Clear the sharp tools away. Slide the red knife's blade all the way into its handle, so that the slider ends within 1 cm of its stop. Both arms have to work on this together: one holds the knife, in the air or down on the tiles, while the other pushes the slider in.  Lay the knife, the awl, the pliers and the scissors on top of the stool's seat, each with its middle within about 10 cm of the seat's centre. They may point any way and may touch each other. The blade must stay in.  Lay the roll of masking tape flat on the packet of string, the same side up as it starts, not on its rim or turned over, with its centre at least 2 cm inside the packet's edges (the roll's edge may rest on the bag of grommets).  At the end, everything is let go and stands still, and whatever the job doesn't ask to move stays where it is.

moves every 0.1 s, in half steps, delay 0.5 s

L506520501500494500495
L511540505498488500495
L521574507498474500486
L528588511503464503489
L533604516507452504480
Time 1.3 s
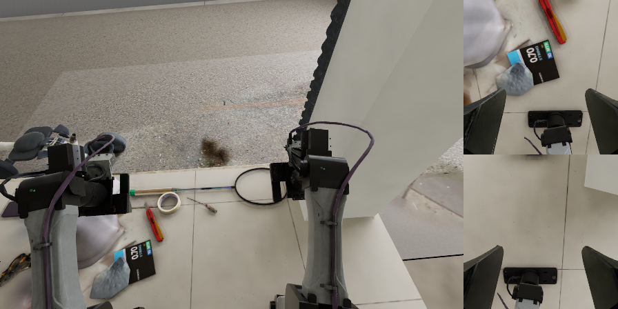C550 R543648332493588546599502511087 L416649323498589546600499506087

L531612526511444507486
L528618536513438507479
L525622539513436505487
L515606539516442504487
L509596537516450504494
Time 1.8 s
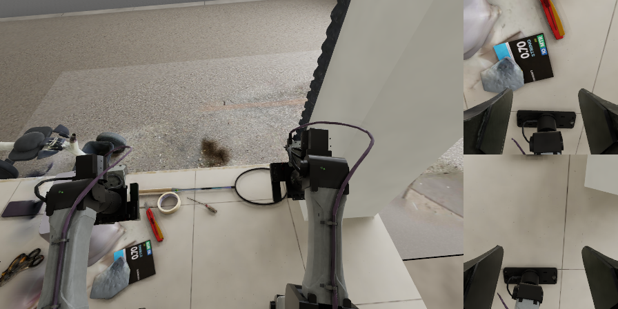C550 R543648332493588546599502511087 L421665322496593537599498515070

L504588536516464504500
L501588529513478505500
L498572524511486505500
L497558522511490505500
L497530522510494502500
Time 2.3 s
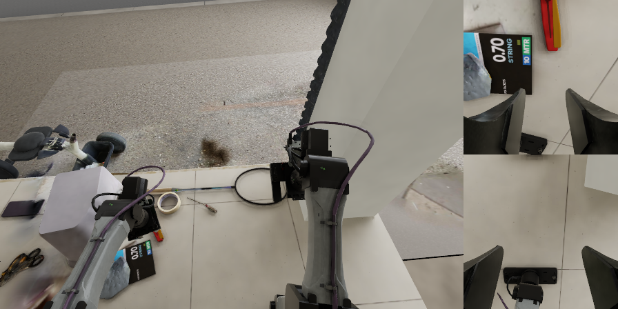C550 R543648332493588546599502511087 L428692322483593531590502543043

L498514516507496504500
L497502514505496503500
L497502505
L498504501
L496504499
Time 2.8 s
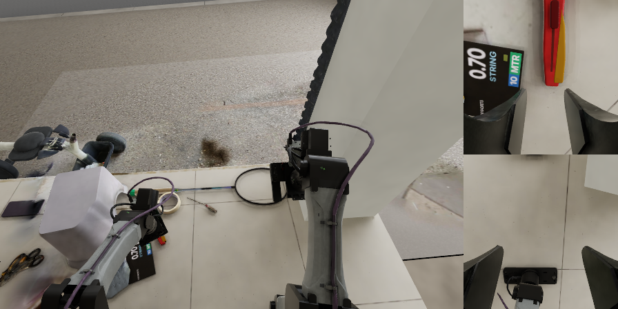C550 R543648332493588546599502511087 L429708324479592532585501552041

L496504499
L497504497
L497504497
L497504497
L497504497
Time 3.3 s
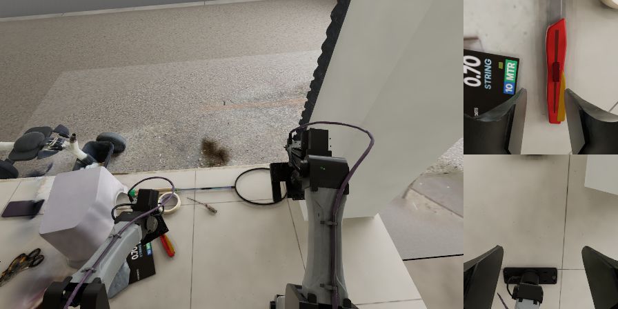C550 R543648332493588546599502511087 L429708327479591535585499553041

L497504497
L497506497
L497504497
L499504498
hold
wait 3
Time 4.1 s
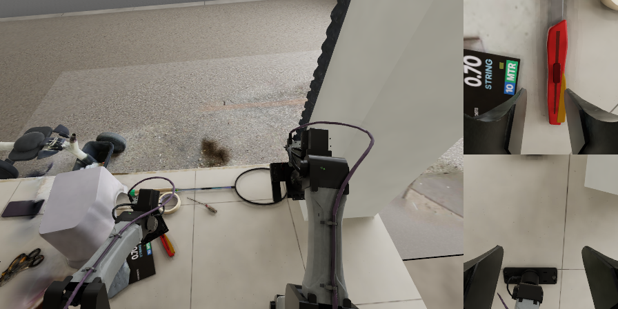C550 R543648332493588546599502511087 L429709327478591535584500554041

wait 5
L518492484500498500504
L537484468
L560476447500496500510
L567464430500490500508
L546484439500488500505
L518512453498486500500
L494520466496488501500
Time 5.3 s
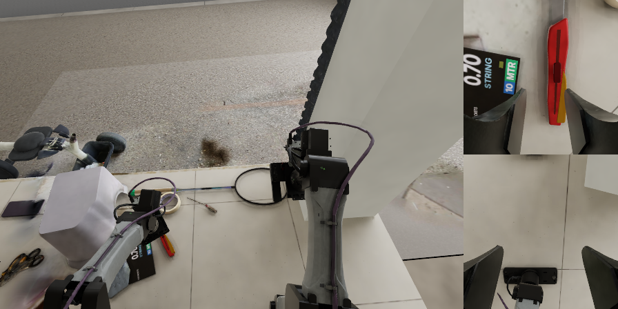C550 R543648332493588546599502511087 L430709326477591534584501554043

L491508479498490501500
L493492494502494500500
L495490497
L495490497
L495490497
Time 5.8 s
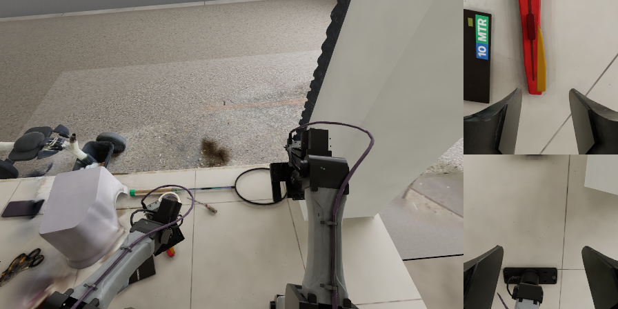C550 R543648332493588546599502511087 L442709318478591535584500554052

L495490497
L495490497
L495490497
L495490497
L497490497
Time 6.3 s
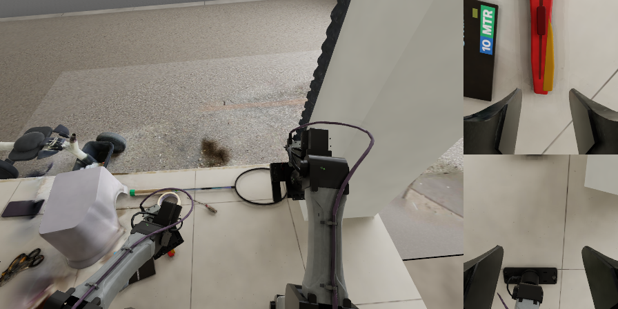C550 R543648332493588546599502511087 L442710317476591533583501556052

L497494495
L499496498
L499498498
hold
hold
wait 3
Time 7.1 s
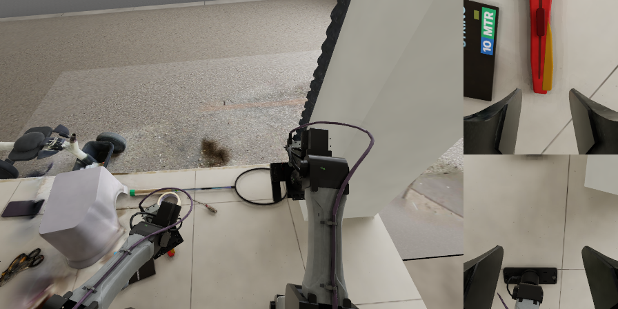C550 R543648332493588546599502511087 L441709317476591535583500556052

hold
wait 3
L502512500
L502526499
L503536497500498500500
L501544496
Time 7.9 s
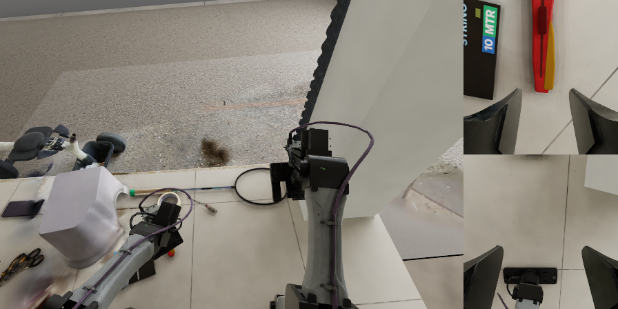C550 R543648332493588546599502511087 L441709316476591534583501556052

R477508503499496506500 L503542505
R453516507497494512500 L504542509500498500500
R408534512488490522500 L506540510
R372546518482486533500 L507538506
R343556525477486542493 L505538503
R330564528473488549493 L506536501
R324564529473490553492 L505532503
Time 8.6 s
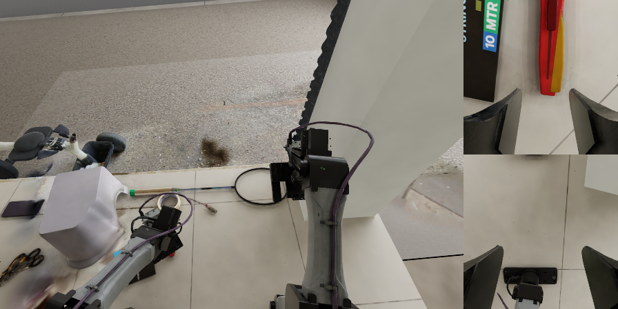C550 R542648332493589546599502512087 L441714314475591533582502557052

R318558529474492555500 L503524503
R316554529474492555495 L503520503500500500460
R314554528474492557500 L503520503498500500460
R312554528474494557495 L501494502498500500464
R312552528473496559500 L500468502500500500476
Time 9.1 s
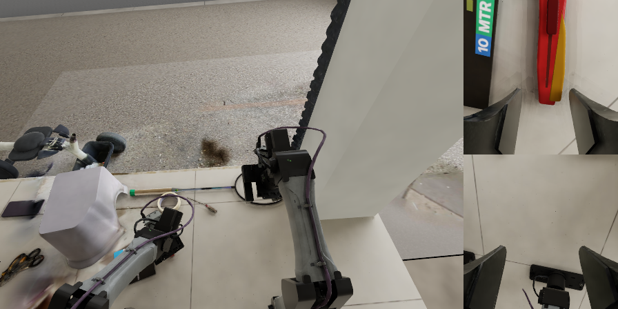C550 R517658335472590532595522522080 L441718314475591532581502558052

R309548529473496559494 L485430511504510493475
R309544529473496561500 L471394526512520484476
R312544526473496561495 L449390541518544467490
R314544520473498561500 L438408542519568455490
R331538510474498557500 L442434541515586448490
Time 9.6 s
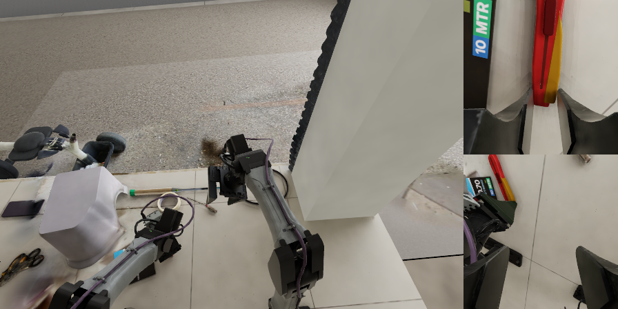C550 R484671340445582514583552523073 L441718315475591532581502558026

R347530503476498554500 L460442546518600445490
R379516497482498547500 L490452547519594449490
R404508495486500540500 L509462539519582455490
R439496495491500529500 L528476521516560467490
R464490497493498519500 L534482514514542475490
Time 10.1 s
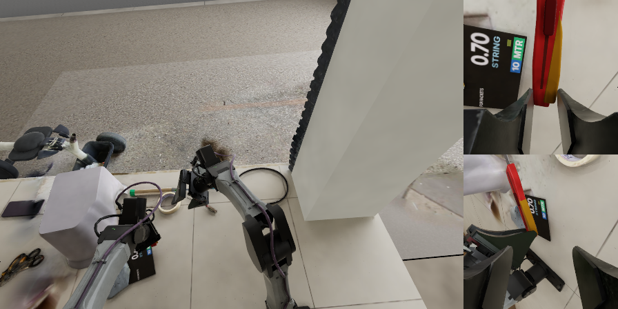C550 R450685344422563501562577513066 L427701320489590542584486552026

R480492497495496513500 L529488509511526482490
R489500495496496509500 L522490512510518484490
R491504494494496507500 L517492514510512486490
R492506492495496505500 L514492518509510488490
R494510490495494503500 L512492517509508488490
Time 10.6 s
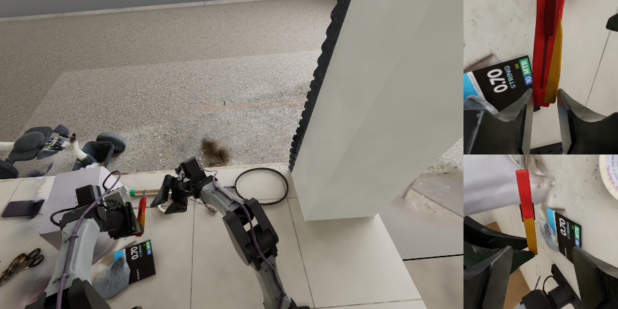C550 R431690344411545498545589505066 L418694325525587543592465517026

R494510490495494503500 L512492517509508488490
R494510490495494503500 L512492517509508488490
R494510490493494502500 L512492517507508487490
R494510490493494502500 L512492517507508487490
R494510490495494503500 L510492517507508489490
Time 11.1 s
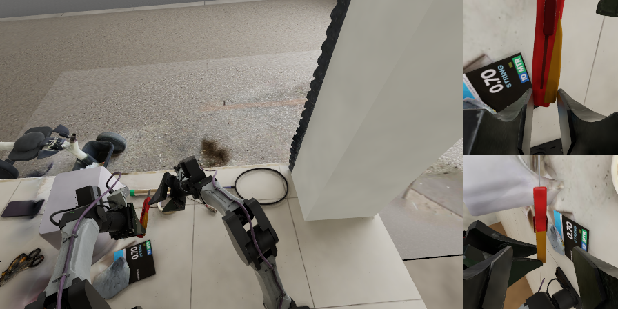C550 R430688345409542499542590505066 L420694324529586542592463512026

R494510490495494503500 L509494515506506491490
R494510490495496503500 L509494515506506491490
R494508490495496503500 L509494513506506491490
R494510490495494503500 L509494513506506491490
R494510490495494503500 L509494513506506491490
R494510490495494503500 L509494513504504491490
